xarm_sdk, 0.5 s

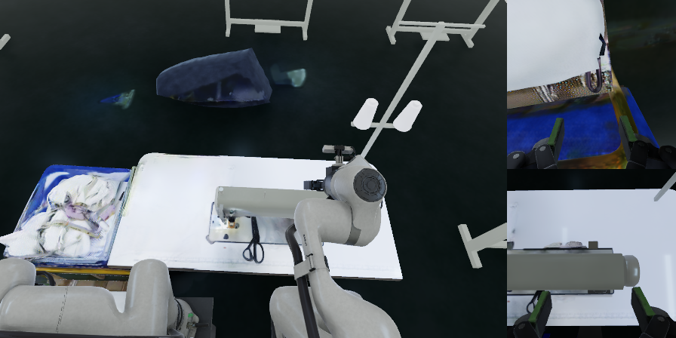R 353 -283 398, 49 1 -87, 0 -100 -1, 90. L 144 854 -129, 27 -4 -96, 18 98 1, 66. Camera -98 -36 1197, 54 -2 -84, 0 -100 2
right.set_servo_cartesian([352.8, -282.8, 398.5, -179.7, -29.1, -0.1])
right.set_gripper_position(846)
left.set_servo_cartesian([144.5, 854.3, -128.7, 179.3, 15.5, 169.6])
left.set_gripper_position(620)

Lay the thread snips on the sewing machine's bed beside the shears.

left.set_servo_cartesian([141.4, 857.2, -141.2, 180.3, 13.9, 170.6])
left.set_gripper_position(617)
